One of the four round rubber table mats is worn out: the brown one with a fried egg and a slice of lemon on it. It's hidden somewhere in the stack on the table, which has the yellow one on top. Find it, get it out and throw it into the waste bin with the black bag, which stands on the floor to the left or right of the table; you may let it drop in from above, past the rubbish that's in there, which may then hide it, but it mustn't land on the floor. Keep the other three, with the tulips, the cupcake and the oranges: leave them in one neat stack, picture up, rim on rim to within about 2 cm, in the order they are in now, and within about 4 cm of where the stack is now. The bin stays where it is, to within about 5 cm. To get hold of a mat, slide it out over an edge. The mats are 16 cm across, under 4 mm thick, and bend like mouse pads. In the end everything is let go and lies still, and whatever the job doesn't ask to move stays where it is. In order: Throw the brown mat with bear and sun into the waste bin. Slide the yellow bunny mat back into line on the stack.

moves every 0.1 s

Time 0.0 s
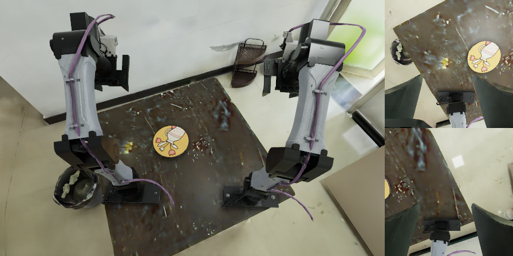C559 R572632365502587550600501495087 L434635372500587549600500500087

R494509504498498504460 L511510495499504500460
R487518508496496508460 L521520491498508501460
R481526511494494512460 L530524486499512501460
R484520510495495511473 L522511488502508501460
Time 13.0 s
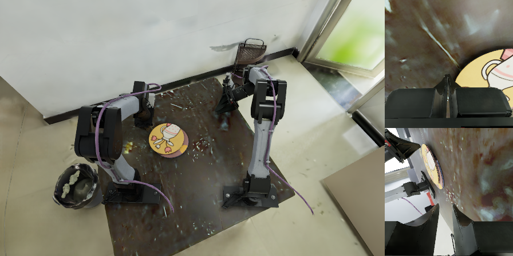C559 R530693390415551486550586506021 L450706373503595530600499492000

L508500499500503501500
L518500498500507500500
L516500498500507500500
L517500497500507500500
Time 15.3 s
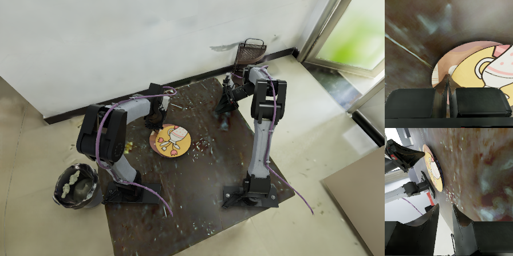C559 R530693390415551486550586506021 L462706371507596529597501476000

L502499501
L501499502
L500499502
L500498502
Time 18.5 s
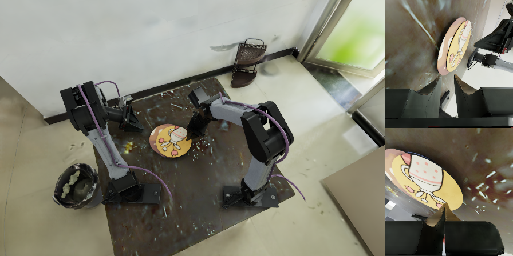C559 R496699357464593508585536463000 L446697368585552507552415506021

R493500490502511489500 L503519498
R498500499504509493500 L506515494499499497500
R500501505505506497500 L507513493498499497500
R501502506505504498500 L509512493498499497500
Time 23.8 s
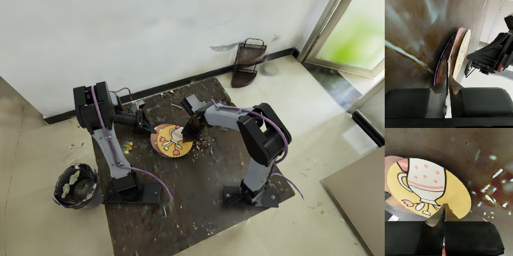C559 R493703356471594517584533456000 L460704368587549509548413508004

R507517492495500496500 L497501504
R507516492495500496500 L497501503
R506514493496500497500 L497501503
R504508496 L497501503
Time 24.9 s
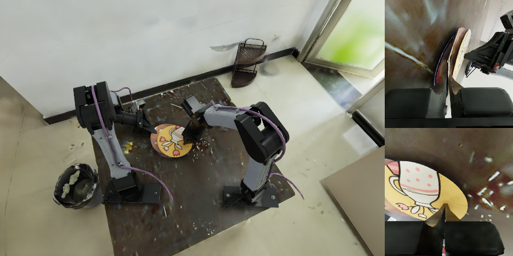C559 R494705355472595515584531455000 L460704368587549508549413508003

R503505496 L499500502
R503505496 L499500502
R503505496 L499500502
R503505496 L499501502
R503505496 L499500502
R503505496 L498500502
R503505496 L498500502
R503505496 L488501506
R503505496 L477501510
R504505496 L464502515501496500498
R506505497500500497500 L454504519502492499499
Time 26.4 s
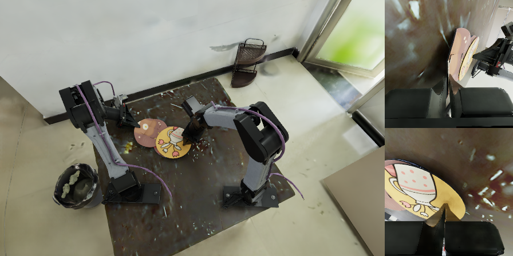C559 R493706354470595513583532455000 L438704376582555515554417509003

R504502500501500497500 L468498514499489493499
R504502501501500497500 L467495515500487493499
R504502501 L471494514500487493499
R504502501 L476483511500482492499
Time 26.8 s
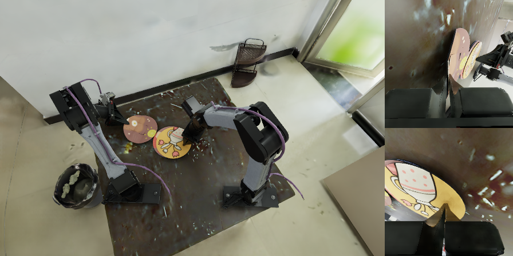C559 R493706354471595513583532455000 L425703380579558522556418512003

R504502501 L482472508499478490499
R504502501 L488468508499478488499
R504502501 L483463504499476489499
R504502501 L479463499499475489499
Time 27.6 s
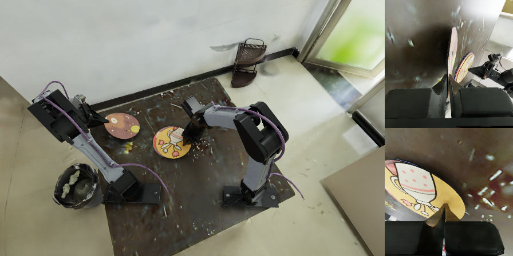C559 R493706354471595513583532455000 L404694376564562545550421536003

R504502501 L475478487498477489499
R504502501 L474477487498477490499
R504502501 L475477489499478490499
R504492501 L472475490500477491499
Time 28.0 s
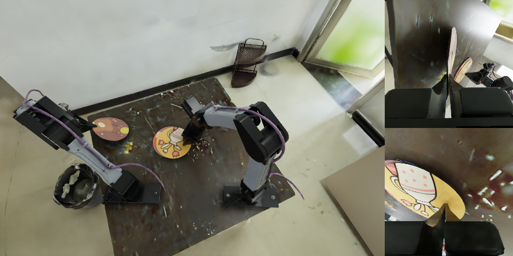C559 R494706354471595512584531455000 L393693369555565553542424550003

R504482501 L470473492501477493499
R502474502 L470472493501478493499
R501474508504494502500 L468475493502477493499
R498473517507489507500 L467478492502476493499
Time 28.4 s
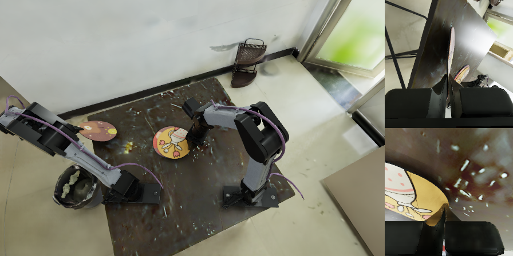C559 R500707349483598505588518455000 L380691363542569559533428561003

R492471523509487511500 L472481493502478493499
R493470525508486512500 L471484493502477493499
R493469525507484513500 L470488494502477494499
R490470525507485513500 L475489495503479493499
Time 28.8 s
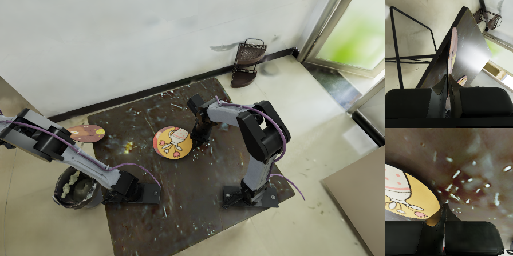C559 R505706351483598503593517468000 L368691357528574562523433570003

R489472524507485513500 L475493495504480492499
R490474522506485513500 L474499495504481492499
R492475523506485513500 L471505493504480492499
R491475524506485513500 L473516492504481491499
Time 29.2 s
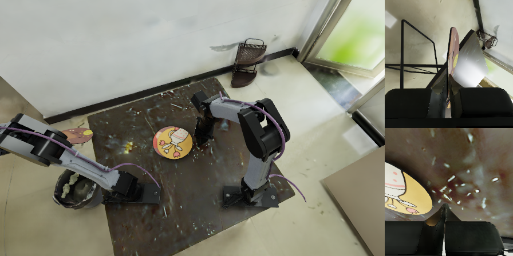C559 R509705352482598498597517481000 L356692351512577563514436575003

R491475524506485513500 L477524493504482489499
R491475525506485513500 L479527494505483488499
R488476524507489514500 L489519499506487488499
R484480523508493514500 L490520500507487489499
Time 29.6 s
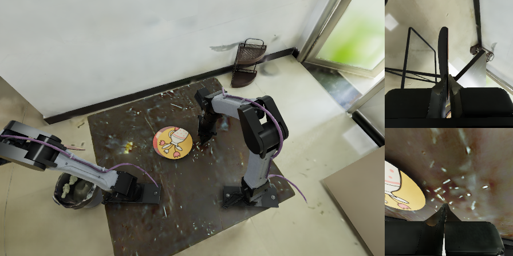C559 R512704354481598495598518493000 L348701347505579561504439579003

R482483521507497513500 L487523500507487491499
R481485519507499512500 L486530498507485490499
R481485520506500512500 L495525499507488488499
R482486518506501512500 L497527499507488487499
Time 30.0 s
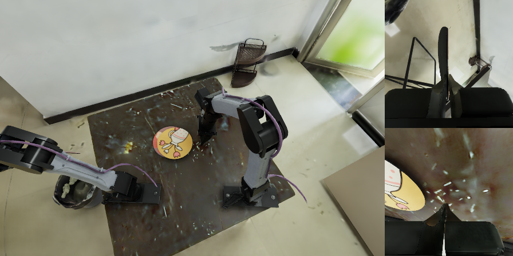C559 R512705355480598495598520497000 L338710343495581559497441581003

R482489517505501511500 L495529499507488489499
R483490517506501511500 L490535498507486490499
R484490515505501511500 L497527499507488489499
R484490514504501511500 L498528499507488488499
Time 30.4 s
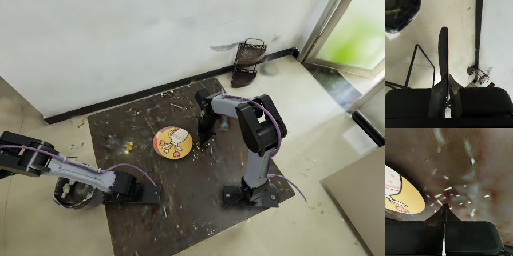C559 R511707355480598496598520498000 L332719340488582556489443581003

R484490514504502511500 L494530499507488490499
R484491514504502511500 L489535497507487491499
R484489514504502510500 L496528499508489490499
R484488515505502510500 L495527499508489491499
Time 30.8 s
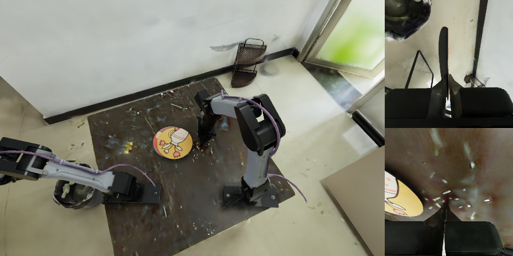C559 R511708355480598495598520498000 L326729336482583552480445581003

R484488515505502511500 L491528499508488492499
R484489515505502511500 L488532498508487493499
R484490515505502510500 L496528499508489491499
R484490515505502510500 L500526500508491490499
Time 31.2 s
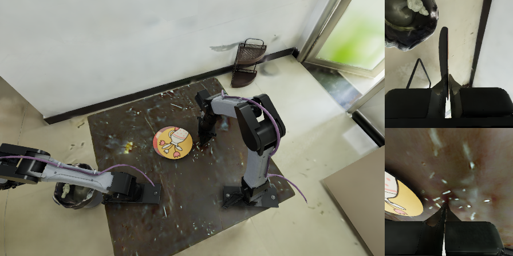C559 R511708355479598495598521497000 L319737333476584548473446580003

R484490515505502510500 L499522503509492492499
R484491515505502510500 L498520504509492493499
R484491515505501510500 L502519504509493493499
R484491515505501509500 L505517504509494492499
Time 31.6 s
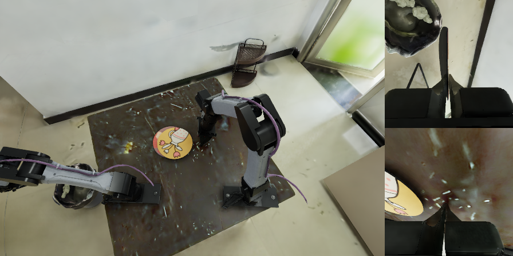C559 R511708355478597494598521497000 L315743331472585545468447579003

R484491515505501509500 L506515505509495492499
R485491515505502509500 L506513506510496493499
R485491515505502509500 L507513506510496493499
R487492512504502508500 L507513506510496493499
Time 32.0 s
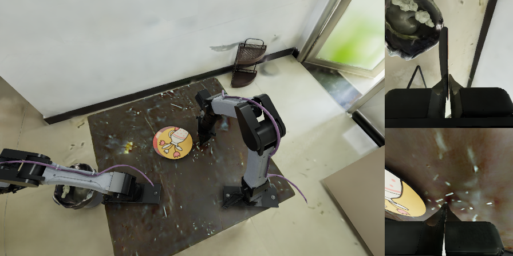C559 R510708356476597496597524497000 L313745330470585544466448578003

R488492511504501507500 L508513506510496493499
R489492511504501506500 L509512507510497493499
R489492511504501506500 L511509508510498492499
R490492511504502506500 L512507509510499492499
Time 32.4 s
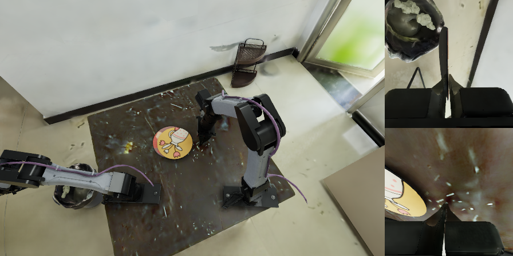C559 R510708356476597496597524497000 L312747329469585543464448578003

R490492511504502506500 L513507509510499493499
R490492511504502506500 L515507509511499492499
R490492510504501506500 L516508509511499492499
R490492510504501506500 L515507509510500492499
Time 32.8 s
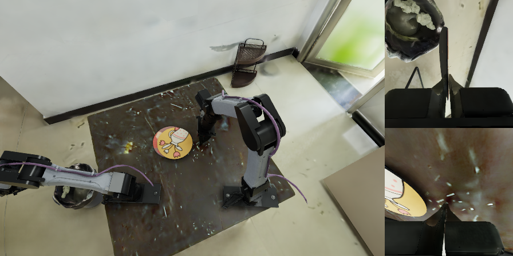C559 R510708356475597496597525497000 L313748329470585543461448576003

R490492510504501506500 L513503510509501494499
R490492510503502506500 L508498510508502497499
R490492510503502506500 L504495509506502499499
R490492510504502506500 L503496506504501500499
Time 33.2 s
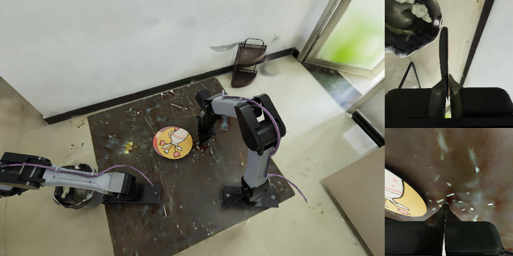C559 R510708356475597496597525497000 L315749331474583549460445573003

R489492510504501506500 L502497503
R490492510504501506500 L502499502
R490492510503501506500
R490492510503502506500
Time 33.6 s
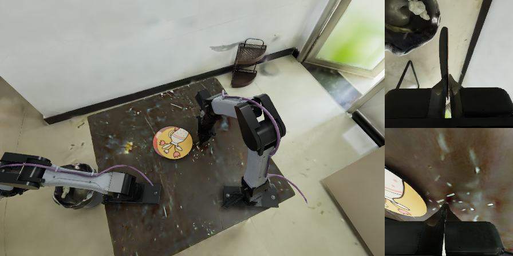C559 R510708356475597496597525497000 L316749332474583550459444572003

R490492510504502506500 L499498500
R490492510504501506500 L498497500
R490492510504501506500 L498497500
R490492510503501506500 L497497500
R490492510503502506500 L498497500
R490492510503502506500 L498497500
R489488510504501505500 L493497496
R487485510504501505500 L488497491
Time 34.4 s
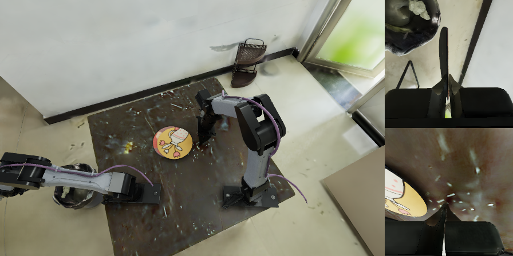C559 R510708356475597496597525497000 L316749331475583550459444572003

R488485511504502506500 L487496492500500501540
R488485511504502506500 L489500492500501502540
R488485511504502506500 L498507494500501499540
R488485511504502506500 L502510497500501498525
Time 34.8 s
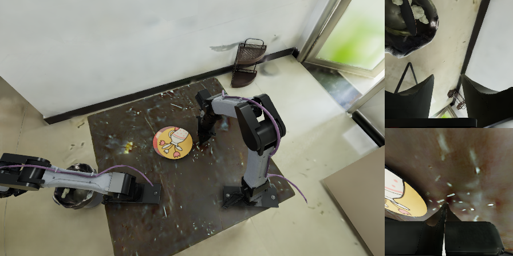C559 R510708356475597496597525497000 L312746330472582550459443572053

R488485511504502506500 L501510498500501499519
R488485511504502506500 L501511498500501499507
R488485511504501505500 L502509498
R489486511504501505500 L502506498
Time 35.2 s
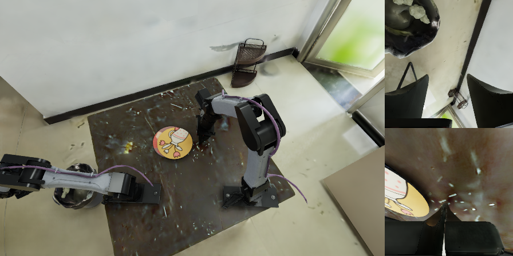C559 R509708357474597497597525496000 L313748330473582550460443572065

R491488508503500504500 L500502498
R494491504502500503500
R496494502
R498496500
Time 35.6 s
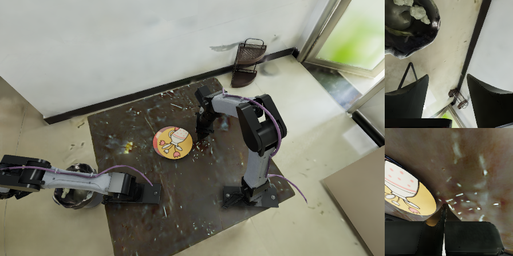C559 R507705359471596499596529496000 L312748329473582550460443572065

hold
L504487495
L507473490
L507464486
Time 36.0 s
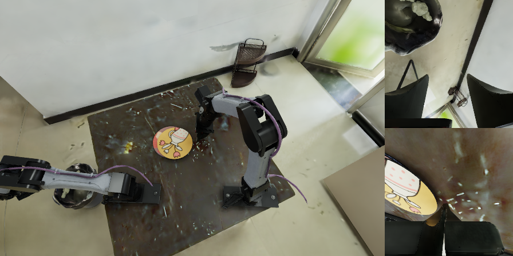C559 R507705359471596500596529496000 L316748328477583550457445572065

L504449484
L498440485500501506500
L498441488500501506500
L498456492500501506500
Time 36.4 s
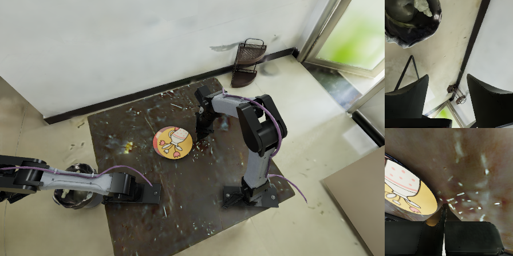C559 R507705359471596500596529496000 L316736322475583550458444572065

L502464494500501504500
L506470495
L505469494
L501467494500501503500
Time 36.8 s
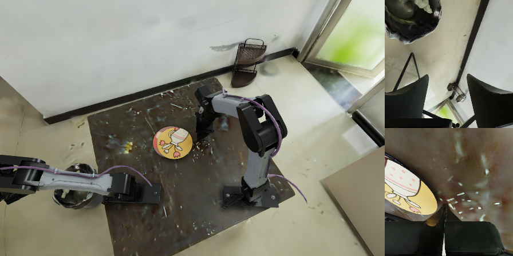C559 R507705359471596500596529496000 L318732321477583550458445572065

L500467495500500504500
L498469496500500505500
L499470497500500505500
L500471497500500504500
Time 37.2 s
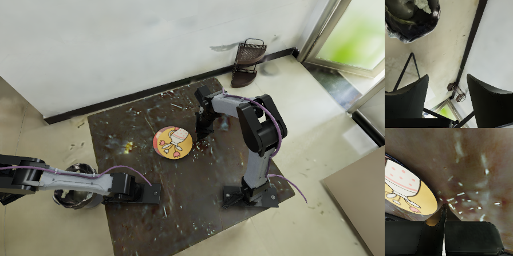C559 R507705359471596500596529496000 L318728319476583550458444572065

L502473497
L501475497
L501478498499500503500
L501480499499501503500
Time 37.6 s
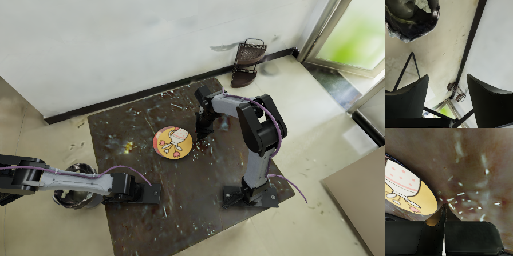C559 R507705359471596500596529496000 L318726318476583550458444572065

L500480500499501503500
L499480500500500503500
L497480500500500504500
L498482500500500503500
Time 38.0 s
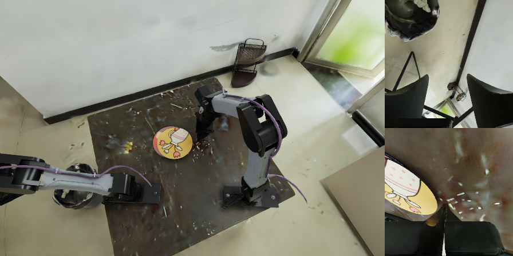C559 R507705359471596500596529496000 L318723318475583550459444572065

L499489500
L502497500
L503503500
L503503500
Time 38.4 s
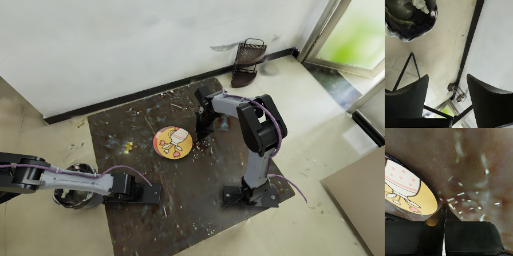C559 R507705359471596500596529496000 L318720318474583550460444572065

hold
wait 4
R501504489500507500500
R501506478500515500500
R500509466498522499500
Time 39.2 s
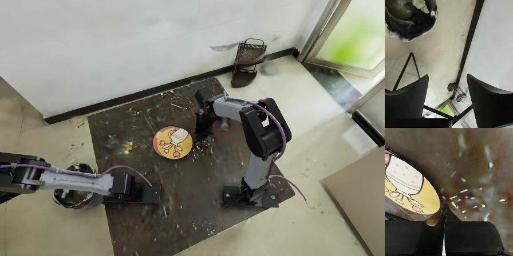C559 R506704356468595505594532492000 L318720318474582550460443572065

R498512461496527498500
R497513471495530498500
R499512481495531498500
R499511493495524498500
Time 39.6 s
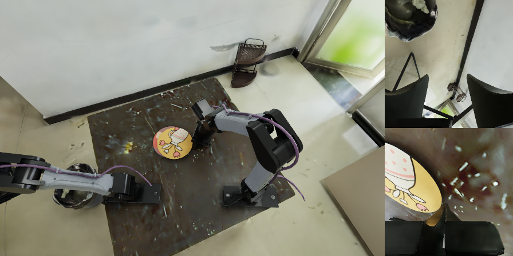C559 R503705348470595512589532469000 L318720318474582550460443572065

R498510497496516497500
R496510501497509498500
R494510502497506498500
R492510505497504498500
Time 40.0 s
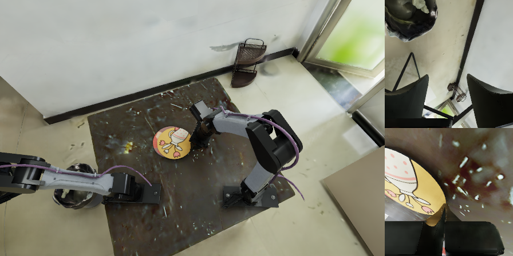C559 R501705348471595513586532461000 L318720318474582550460443572065

R491509506498503498500
R491509506498502498500
R491509506498502497500
R494510504498502497500
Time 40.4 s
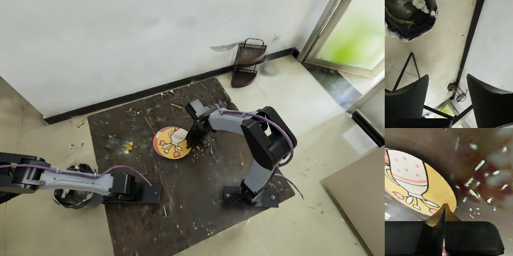C559 R497705350471595513586532460000 L318720318474582550460443572065

R499510501498502497500
R509506496497502497500
R516502493497501497500
R518483492498501498540
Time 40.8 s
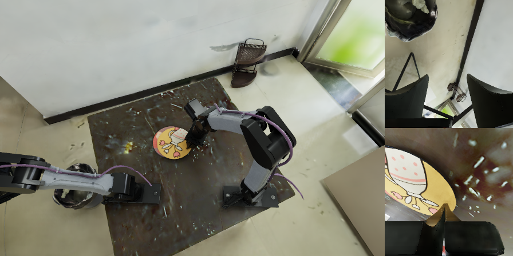C559 R498704349473596511586530459006 L318720318474582550460443572065

R518465493499501499540
R516453497501501500539
R512448503502501501513
R512448503502501501507
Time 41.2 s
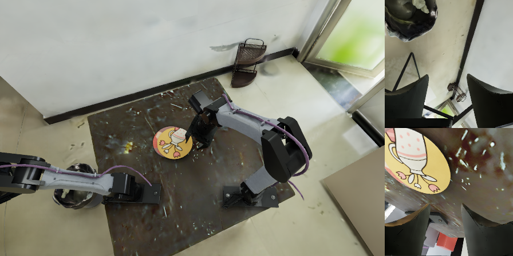C559 R503688345474596510587528459052 L318720318474582550460443572065

R512449502
R508468504
R504486506
R503501504
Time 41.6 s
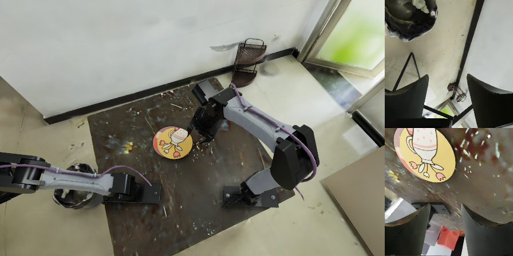C559 R504676345473595513586530459052 L318720318474582550460443572065

R504505502
R504504503
R504505503
R503504502
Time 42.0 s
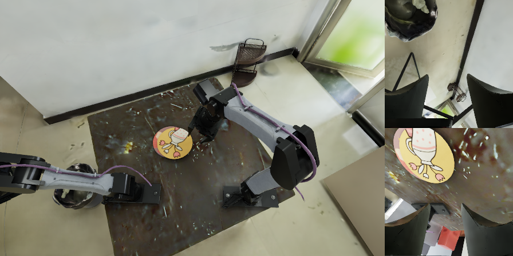C559 R505676346473595513586530459052 L318720318474582550460443572065

R501504501
R501504500
R500503500
hold
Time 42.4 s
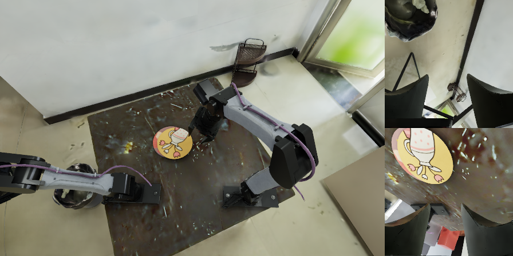C559 R506677346474596512586529459052 L318720318474582550460443572065

hold
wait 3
R500515501500500500460
R499530502500500500460
R502531499499500499466
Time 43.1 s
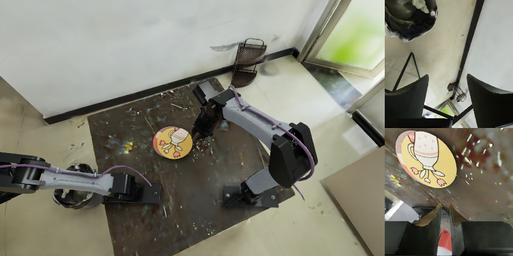C559 R504681348472595514586531459008 L318720318474582550460443572065

R504537495497500498487
R503539498
R503533496497499499500
R505534494496499498500
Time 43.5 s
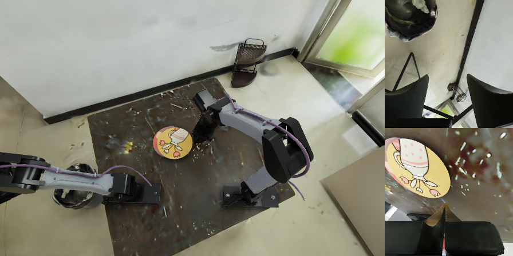C559 R504691348472595513586531459000 L318720318474582550460443572065

R503531497
R503532496
R505524493498500498500
R504520493
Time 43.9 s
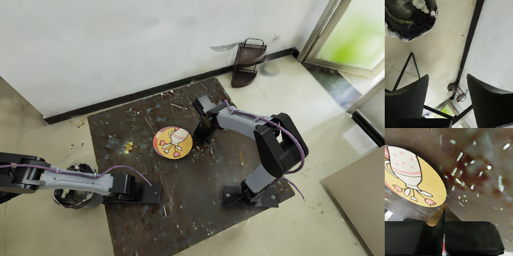C559 R504699349472595513586531459000 L318720318474582550460443572065

R504519494
R504517494
R504517493498500498500
R503515495
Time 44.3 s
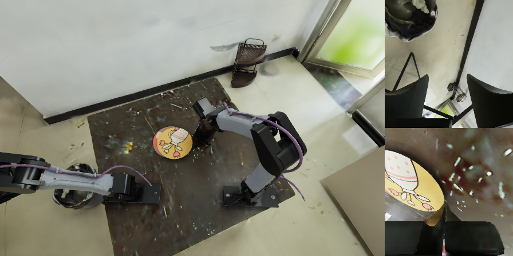C559 R504702349472595513586531459000 L318720318474582550460443572065

R504515494
R504515493
R504515494
R504514494
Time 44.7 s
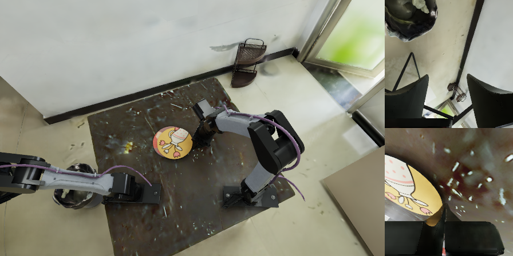C559 R504705349472595513586531459000 L318720318474582550460443572065

R504513493
R504510494
R504508494
R504507494
